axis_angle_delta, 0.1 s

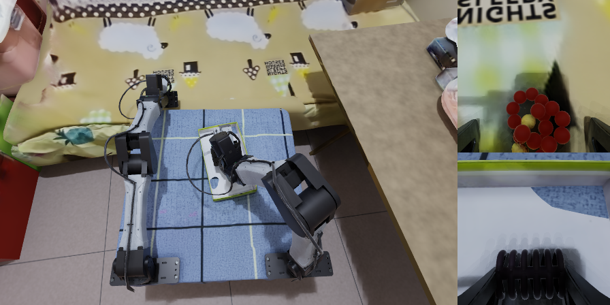R 405 -12 85, 71 14 -69, 21 -98 1, 45. L 694 236 19, 69 0 -73, 1 -100 0, 78. Camera -1 -6 865, 44 -3 -90, -4 -100 2

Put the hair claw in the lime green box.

right rotation: -0.43 0.73 0.54 0.1; gripper: 7.1
left position: 0.0 0.0 0.0; rotation: -0.02 1.00 0.03 0.1; gripper: 7.3
